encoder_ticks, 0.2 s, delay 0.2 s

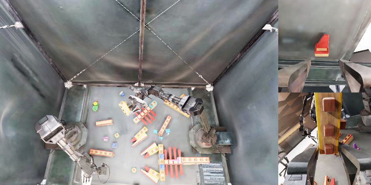R joints -35 34 -9 94 87 -83, 115 71 242, -77 64 3, 52 66 -54, 30. L joints -46 4 35 -19 65 -42, -233 344 60, -6 37 -93, -100 -10 2, 54. Camera -220 17 1235, 43 -1 -90, 2 -100 2
1649,2440,1945,3115,3037,1100,30,1528,2089,2452,1829,2789,1569,54

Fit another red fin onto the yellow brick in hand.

1649,2440,1945,3115,3037,1100,0,1528,2100,2465,1829,2782,1576,56
